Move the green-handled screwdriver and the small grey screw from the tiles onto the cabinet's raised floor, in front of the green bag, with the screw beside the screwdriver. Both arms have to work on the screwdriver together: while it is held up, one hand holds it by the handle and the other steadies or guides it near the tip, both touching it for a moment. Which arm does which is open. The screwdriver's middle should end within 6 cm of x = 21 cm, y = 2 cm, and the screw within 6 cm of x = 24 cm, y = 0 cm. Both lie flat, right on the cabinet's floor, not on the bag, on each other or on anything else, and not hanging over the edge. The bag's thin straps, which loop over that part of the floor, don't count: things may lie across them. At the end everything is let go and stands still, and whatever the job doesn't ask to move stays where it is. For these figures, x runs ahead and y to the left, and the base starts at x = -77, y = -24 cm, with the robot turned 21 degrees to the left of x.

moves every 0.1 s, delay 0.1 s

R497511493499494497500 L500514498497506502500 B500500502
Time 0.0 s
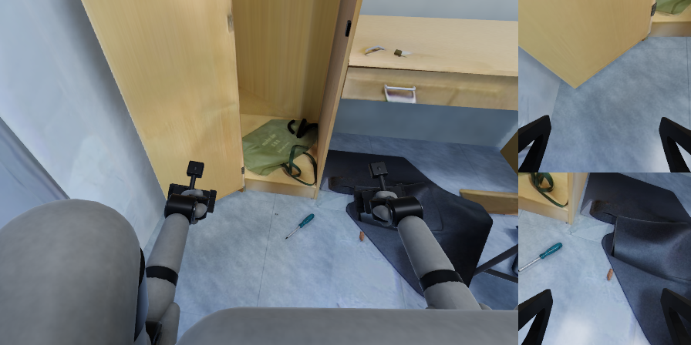C545 R590657380516566573597477499089e576602263 L448657383489568572598521495089e455602267

R494521486499488494500 L499531496493511504500
R492532479497485492495 L496541493491513505492
R494534476496485491495 L496540493491513505492
R495523484498488493500 L497527497494510504495
R495521486499488493500 L498526498494510503500
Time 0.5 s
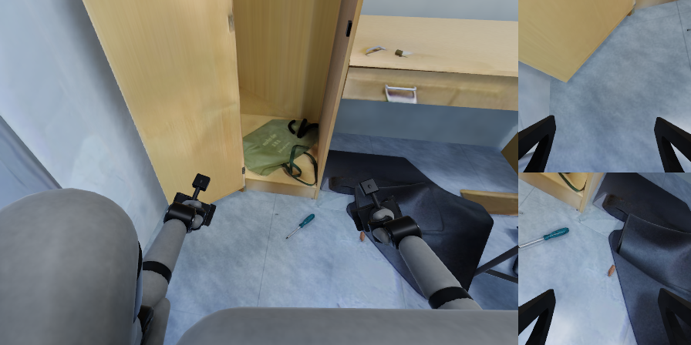C545 R586668373509567574593468518084e580602258 L448672381498575566593526473081e452598273

R493525484498486493500 L499532497493512504500
R494522485498488494500 L499529495494509503500
R496523483498488494493 L504529496494510502491
R493525483498485493493 L505532499493512503491
R494522485497488494500 L504525499494509502495
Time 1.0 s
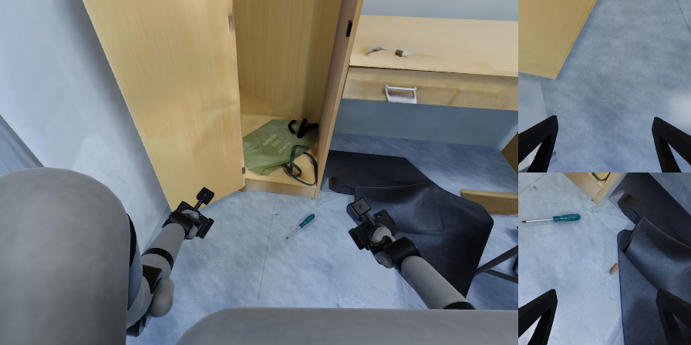C545 R583679366501568574583458537079e583601256 L446687379503583556583529452075e455592284

R495525485498488493500 L506525501496510502500
R494517491499491496500 L513523498496507500500
R495523488498490495500 L514532492494508500500e514525502
R497516492499493496500 L504526494495505501500e510522502
R497515493499494497500 L505524496496504500500
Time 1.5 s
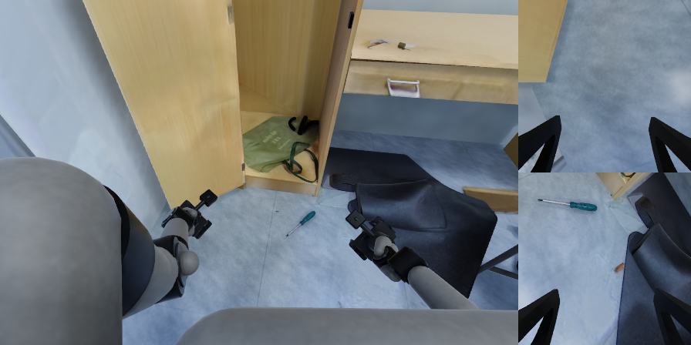C545 R580683361495570572572452551077e588602253 L444692379506587549573529439072e462592291

R496522488498490495494 L507528495496508502491
R496520489498492496494 L503524497496506501491
R496526485497490495500 L499529493495507502495
R496518490498493496500 L497523497496506502500
R498516492499494496500 L500523496496505501500
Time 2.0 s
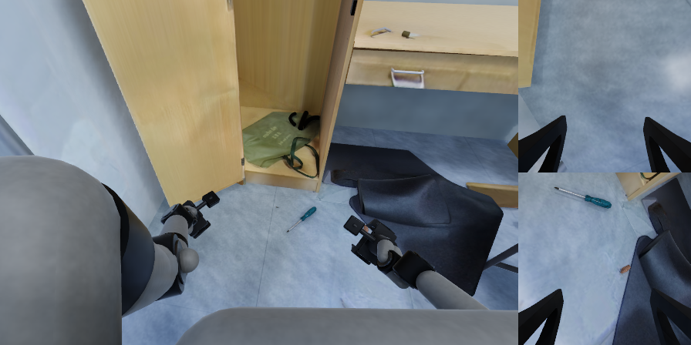C545 R580675359490571569560449561072e597593253 L447686379508590542566527430063e465585293

R496521489499491495500 L502529493495508503500
R497519490498492496500 L501525495496507502500
R495526485497490495500 L502530493495508502500
R497518491498492496500 L500524497496506501500
R498516492498494496500 L501521499497505501500
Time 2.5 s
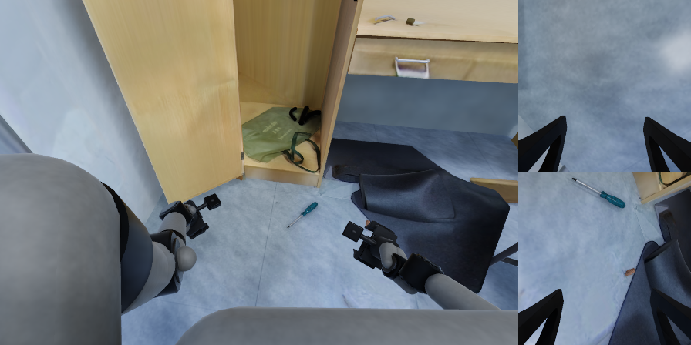C545 R577678351487573567549446568072e601594247 L447692375509594534556524420063e463589291

R496521489499491495493 L500525497496508503491
R496520489498492496493 L500523498496507502491
R495525486498490495500 L501529495496508502495
R497517492499493496500 L500523499496506501500
R498517492498494497500 L500522498496504501500e503522503
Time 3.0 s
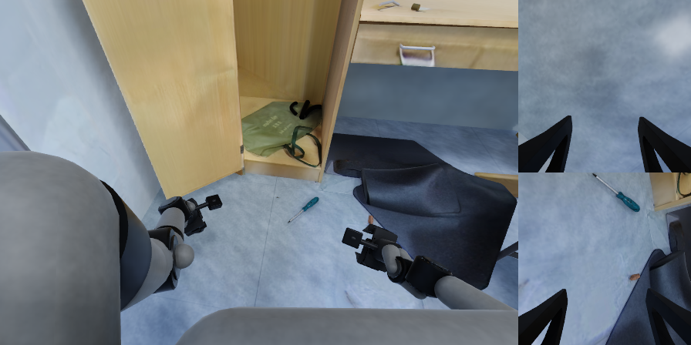C545 R570671345485575564537444574065e600587245 L442688374509596527544521413054e457585292

R496522488498490495500 L500527495496508504496e505526501
R497520489498492495500 L503525496496506501500
R495523487498490495500 L506530494495508501500
R497517492498493496500 L502524497496506501500
R499517492498494496500 L502522499496505501500
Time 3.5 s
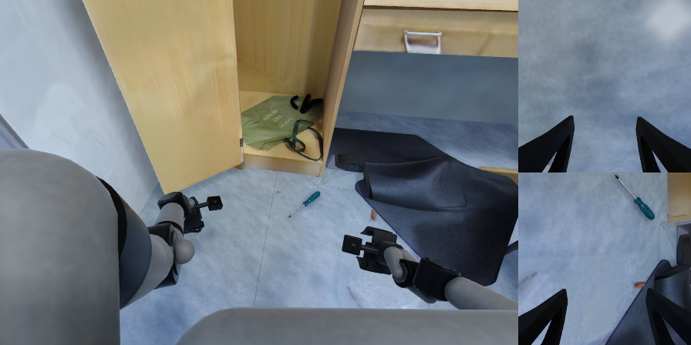C545 R570674345481577561523443579065e608587249 L444692376507598519534516407051e460590296

R496521489498491495494 L500527495496508503495
R498520489498492495494 L501524497496507502495
R497524487498491494500 L501531491495508502500
R497517492499493496500 L499525495495506501500
R499517492498494497500 L500523497495505501500e503524503
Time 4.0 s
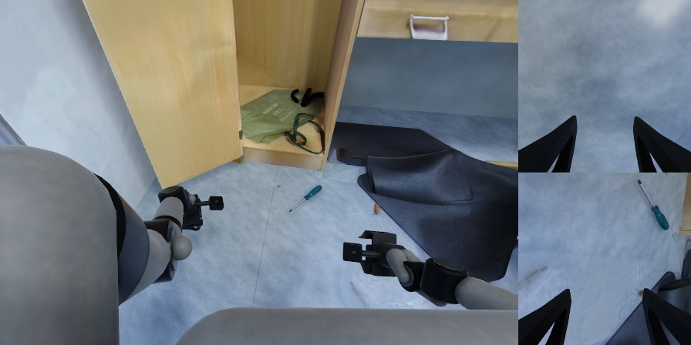C545 R570670340479580557508443582059e614581249 L445690374504599513522511403046e461588296

R498522488498491494500 L500528495496508503495e505528501
R499520489498493495500 L503525497496506501495
R496524486498491495500 L507531493496508501500
R499518492499494496500 L503525497496506500500
R499517492498494496500 L502522498496505500500
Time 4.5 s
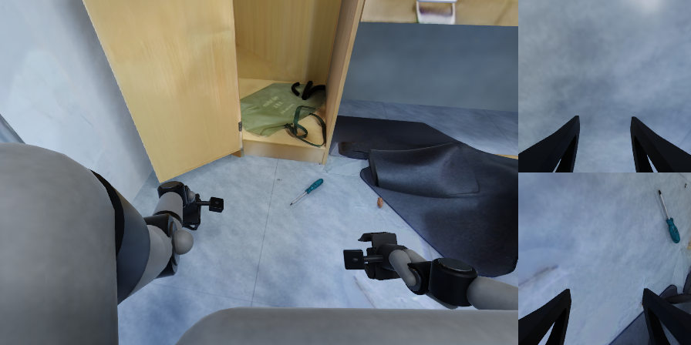C545 R567660334478582553494445583059e616569248 L444683372501600505509505400042e460581297

R497521490498492495494 L499517499497503501500
R497526485498489493494 L501516497498503501500
R495524485498489494500 L502514495497503500500
R497518489498493496500 L501511495498502500500
R498516491498494497500 L500508497
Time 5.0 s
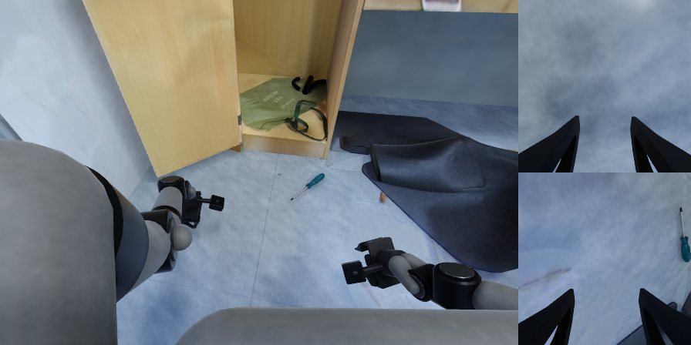C546 R565665327477584549478447582053e617571246 L444684371500600501503501400042e460584295

R498514491498494497500 L501506496
R497512492498495497500 L502505496
R496510493498496497500 L502505497
R497509494499496498500 L501503499e503506497
R497509493499496498500 L501504498e503507496
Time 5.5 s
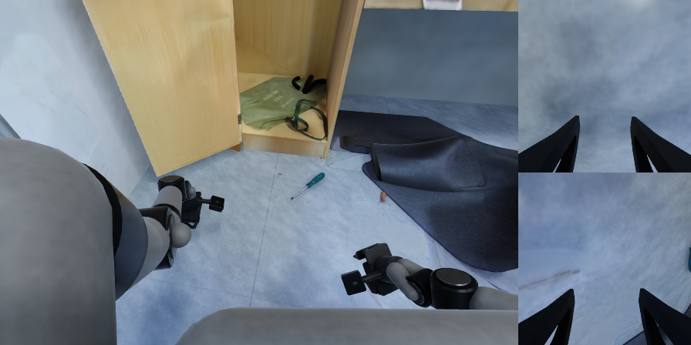C545 R568664329478586546469449580053e621567251 L448679374499600501502501400042e464578300

R498509493499497498500 L498504498e504505498
R497508494498497499500 L498504496e505504499
R498506496498498499500 L502502499e505503500
R500503498 L503502499e506503500
R500502499 L502502499e506503500
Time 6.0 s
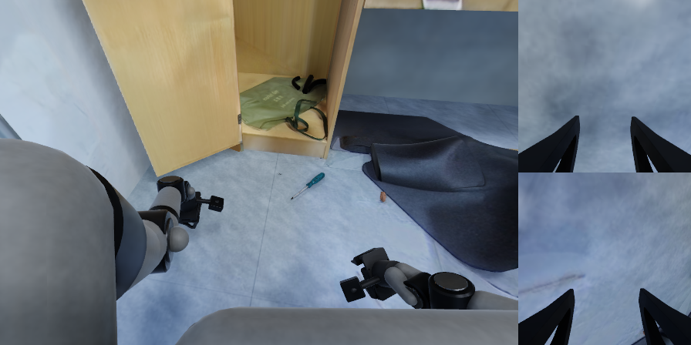C545 R568666327478587544465451580053e620569250 L447679374500600501503501400042e463579300

R499502498 L500502499e506503500
R500502499 L498501500e506503500
R500502499 Le506503500
Le507503500
Le507503500
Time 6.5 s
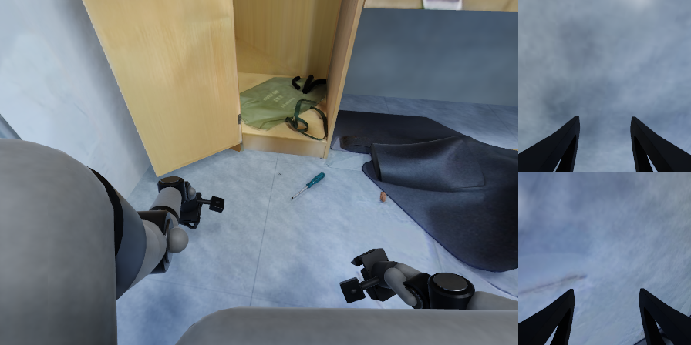C545 R568667327478587543465451580053e620569250 L448680374500600501503501400042e462579299

Le507503500
L499502500e501504498
L494504499502499500500e498508494
L489507498504498500500e495513488
L482510495506496500500e492519482
L476511492508495501500e490524475
L472511489509495501500e488526469
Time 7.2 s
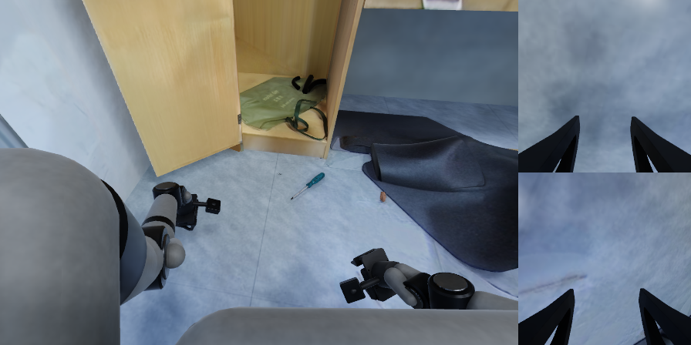C545 R568667327478587543464452580053e620569250 L443681374500600507506507400042e461584294

L473511485510496501500e488526465
L477508483511497501500e488527459
L479504480512498502500e487526453
L485502476512500501500e487523449
L495499473511502500500e488520447
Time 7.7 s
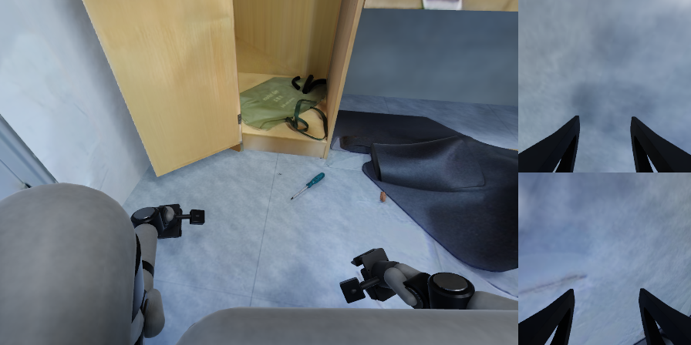C545 R568667327478587543464451580053e620569250 L432683368498596527512527404042e454596275

L506495471511503499500e490516445
L514490471511504498500e491511445
L524489470510506497500e492507446
L531487469509507496500e493503449
L537485470509507495500e493499452
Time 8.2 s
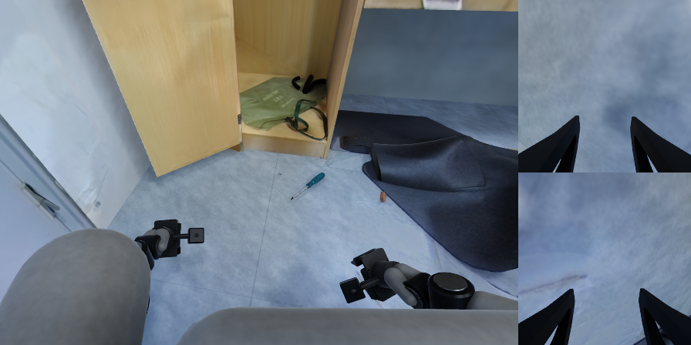C545 R568667327478587543464451580053e620569250 L439677355505589545506545411042e449602249

L540483471508507494500e494496457
L542484472506507493500e495495462
L540485475505506493500e496494468
L533487479504505494500e497494475
L526489484503504495500e498496482
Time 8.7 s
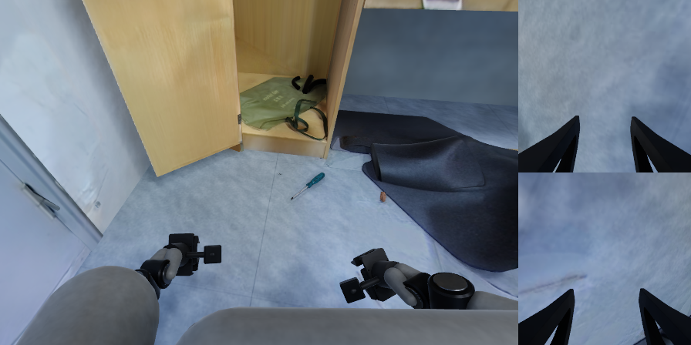C545 R568667327478587543464452580053e620569250 L459667342521582554502555416042e447600230

L516493490502503497500e498498489
L506497497e499499496
hold
hold
hold
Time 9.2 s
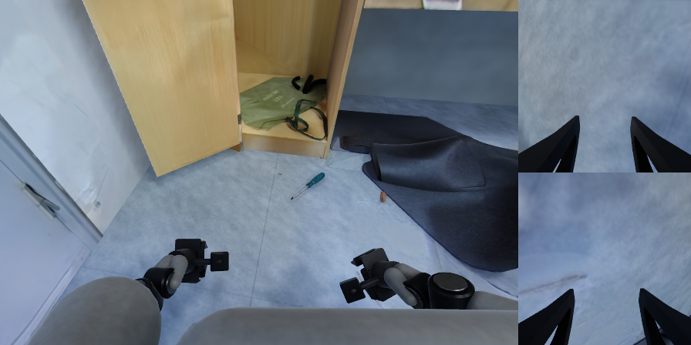C545 R568667327478587543464452580053e620569250 L465665338525580554502556417042e446599226

hold
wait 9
B505500501
B510499502
B514499503
B518499503
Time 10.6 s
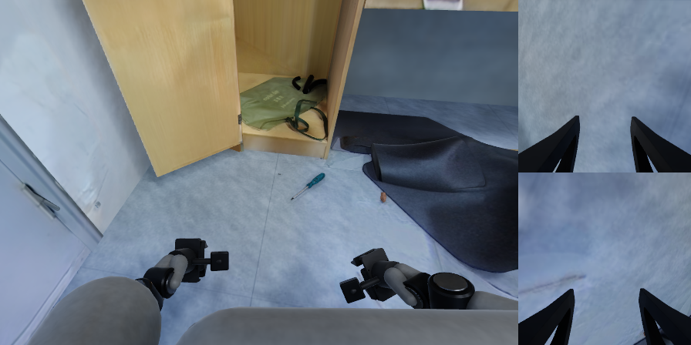C545 R568667327478587543464452580053e620569251 L465665339525580555502556417042e446599226

B519498503
B519498503
B519498504
B519498504
B519498503
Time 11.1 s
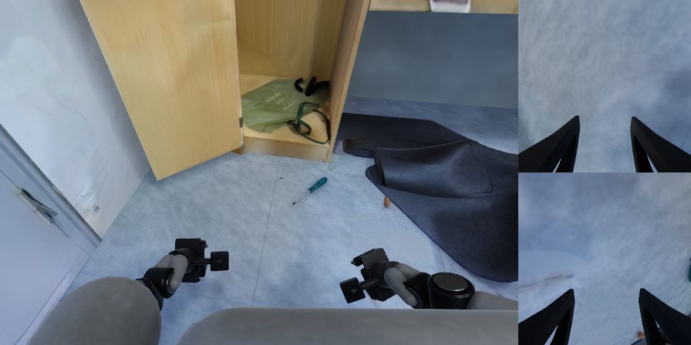C545 R564671323477587543463452579053e618573247 L461669333525580555503556417042e444603220

B519497503
B520497503
B520497504
B520498504
B519498503
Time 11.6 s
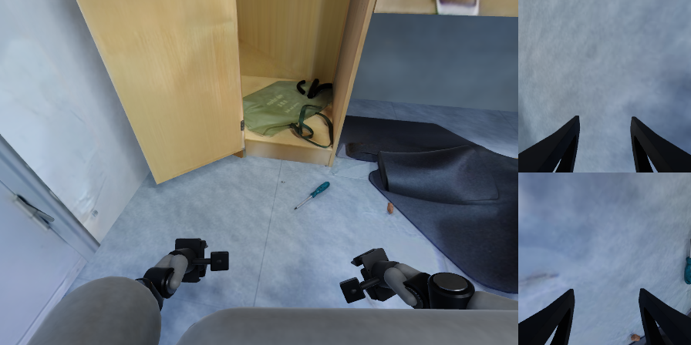C545 R560671324478587543464452580053e612573247 L457669336525580555502556417042e438603223

B519498503
B519498503
B519497504
B519497504
B519497504
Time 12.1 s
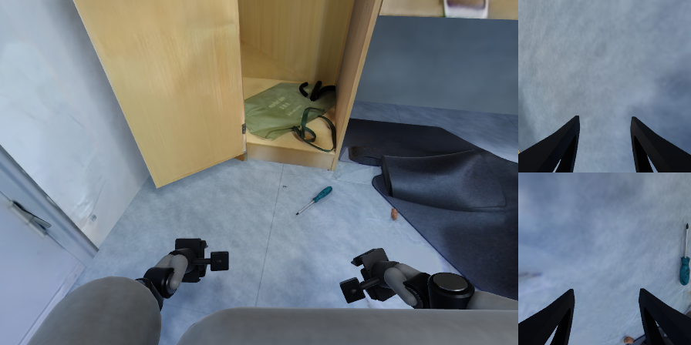C545 R563671324478587543464452580053e616573248 L460669335525580555502556417042e442603222

B519498503
B519498503
B520498503
B520498504
B520498504
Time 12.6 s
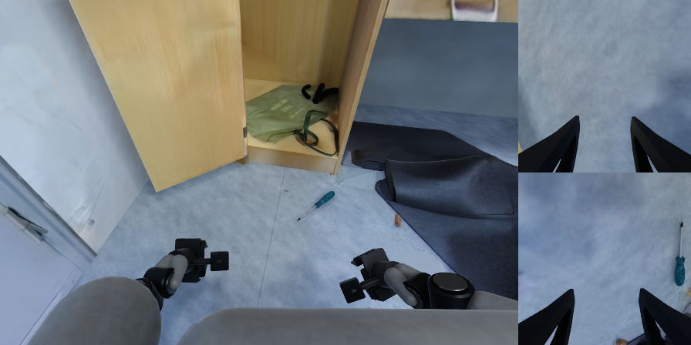C545 R559672325478587543465452580053e611574249 L456670338526580555501556417042e437604225

B519497503
B519497503
B519497503
B519498503
B519498504
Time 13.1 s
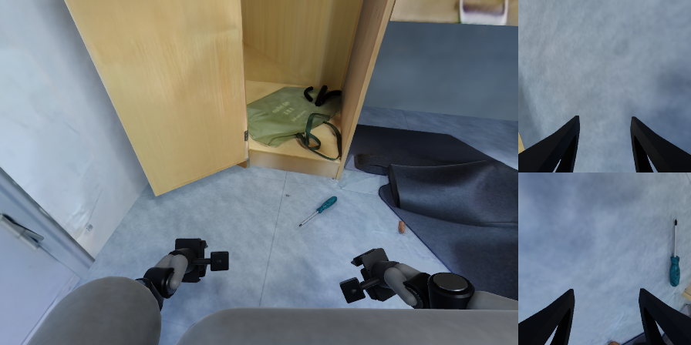C545 R563670322479587544466452581053e614571244 L460668335526580554500556417042e440602223

B519498504
B519498504
B519498503
B519498503
B520497503
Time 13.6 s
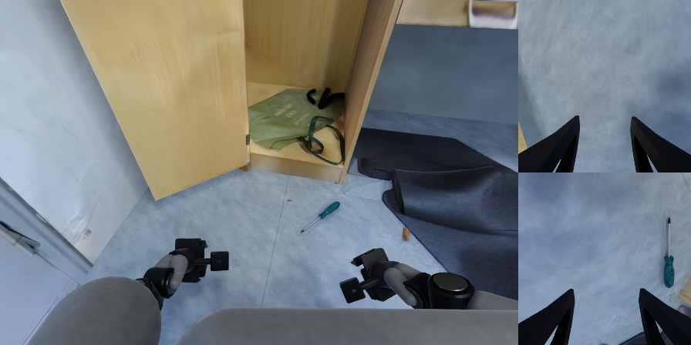C546 R559674325478587543465452580053e611576248 L456672338526580555501556417042e436606225

B520497504
B520497504
B519498504
B519498503
B519498503
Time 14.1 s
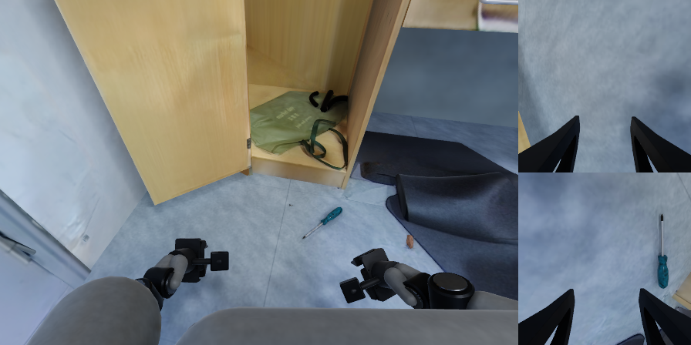C545 R564669325478587543464452580053e617571249 L461667336525580555502556417042e443601223

B519498503
B519498503
B519498504
B519498504
B519498504
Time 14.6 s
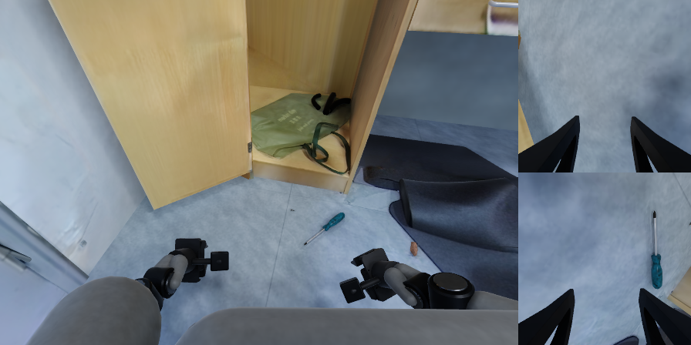C545 R561670324478587543464452580053e614572247 L458668336526580555502556417042e440602223

B519498503
B519498503
B520498503
B520498504
B520498504
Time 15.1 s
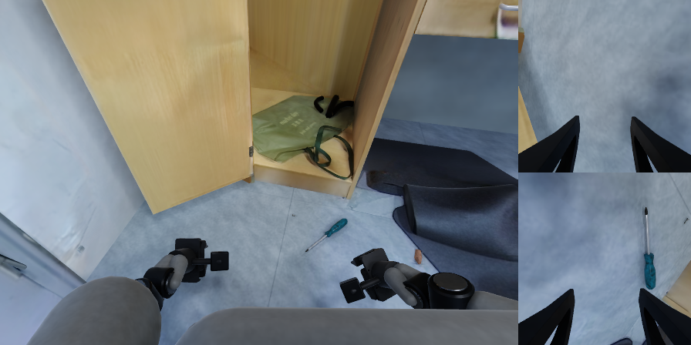C545 R565670324478587543464452580053e617571248 L462668336525580555502556417042e443602223

B519498503
B519498503
B519498503
B519498504
B519498504
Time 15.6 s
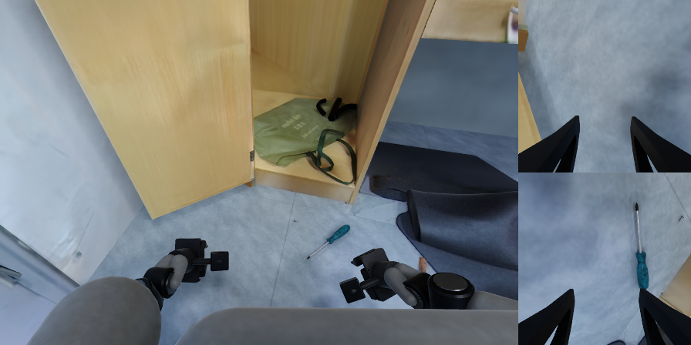C545 R563670324478587543464452580053e616572248 L460668336525580555502556417042e442602223

B519499504
B519499503
B519499503
B520499503
B520499503
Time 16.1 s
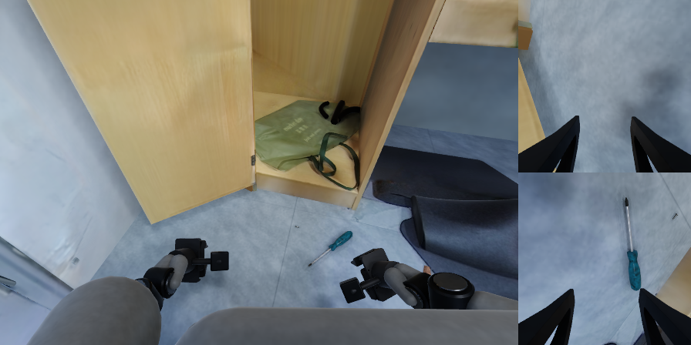C545 R566668323478587543464452580053e618569246 L463666335526580555502556417042e444600222

B520499504
B520499504
B519500504
B519500503
B519500503
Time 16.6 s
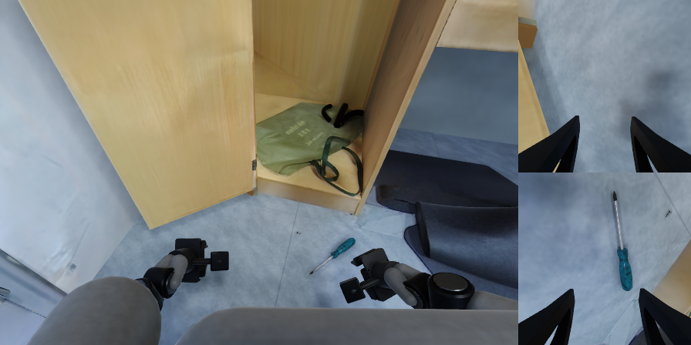C546 R560671323478587543464452580053e613573247 L457669335525580555502556417042e439603222

B519500503
B519500504
B519500504
B520500503
B520500503
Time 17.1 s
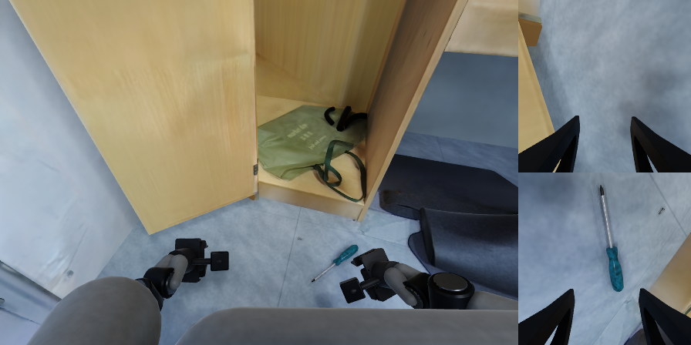C545 R564670322478587543464452580053e616572246 L461668334525580555502556417042e442602221

B520499503
B520499504
B519499504
B519500504
B519500503
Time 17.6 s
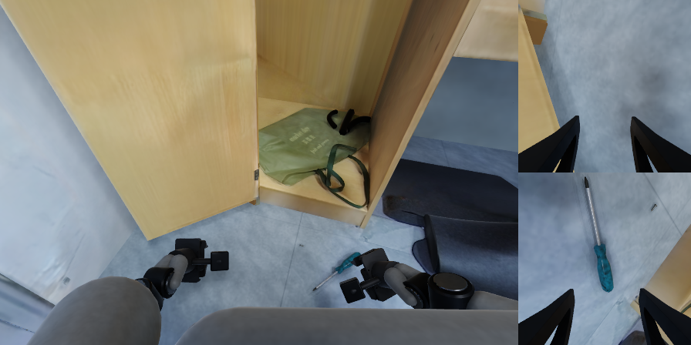C545 R561669326478587543464452580053e613571250 L458667338525580555502556417042e439601225

B519500503
B520500503
B520500503
B520500504
B519500504
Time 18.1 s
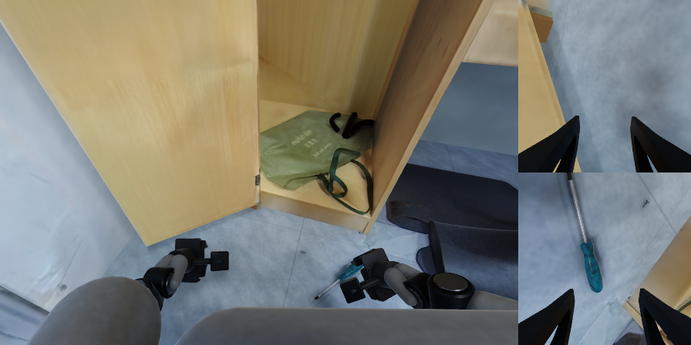C546 R562669321478587543465452580053e613571244 L459667334526580554501556417042e439601222

B519500503
B519500503
B519499503
B520499504
B520499504
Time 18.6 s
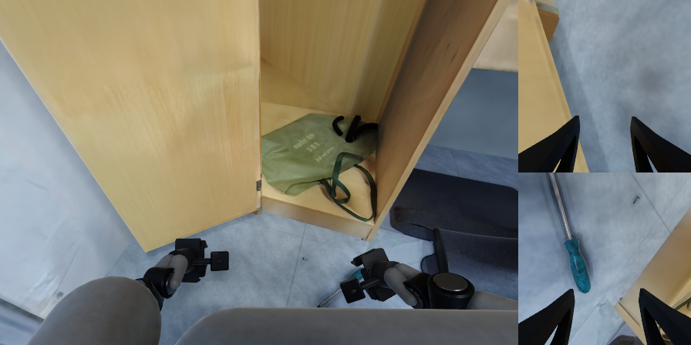C545 R558668321478587543464452580053e611569245 L455666333525580555502556417042e437600221

B520500503
B520500503
B519500503
B514500502
B509500502
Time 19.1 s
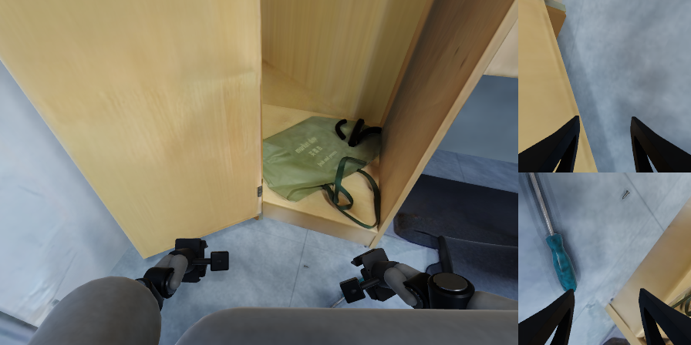C546 R567672323478587543465452580053e619574246 L464670335526580555502556417042e445604222

hold
hold
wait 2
R503511499496498497500
R507520498491497493500
R509527498488496490495
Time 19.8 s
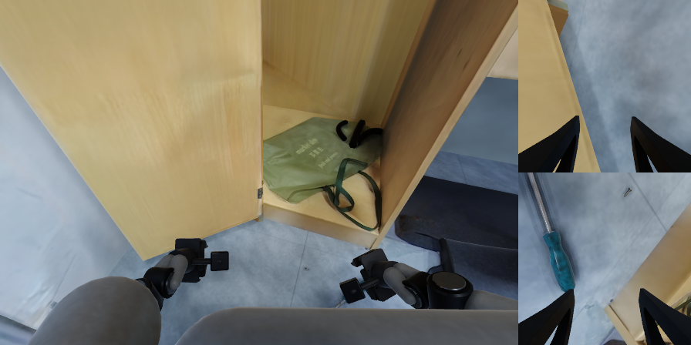C545 R564670323480590539462456582053e614571248 L460666336526580555501556417042e441600224

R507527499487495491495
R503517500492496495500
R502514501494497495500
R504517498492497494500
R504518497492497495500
